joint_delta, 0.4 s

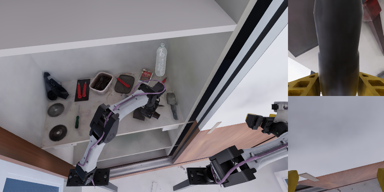R joints -73 68 78 -76 -54 -59, 191 -480 310, 84 1 -54, -2 -100 -4, 94. L joints -45 127 111 -64 -1 -103, 336 -19 85, 13 -10 -99, 84 -52 16, 40. Camera -109 35 906, 57 -2 -82, -1 -100 1

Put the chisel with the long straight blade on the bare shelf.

L587362338540576711460
